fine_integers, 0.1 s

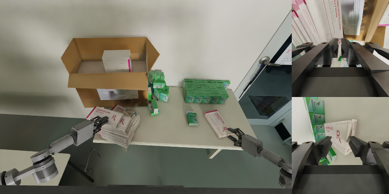R 557 -573 63, 79 22 -58, -55 -16 -82, 45. L 545 239 234, 76 -44 -48, 42 -22 88, 7. Base. Camera 105 -1 932, 67 0 -75, 1 -100 0
55691,-57293,6287,-18215,13765,-7186,4498,54518,23854,23402,18332,10816,6185,650,0,0,0

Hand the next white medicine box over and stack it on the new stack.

54071,-57954,8453,-18102,13809,-7212,4646,54511,28598,22785,18013,9257,6133,824,0,0,11
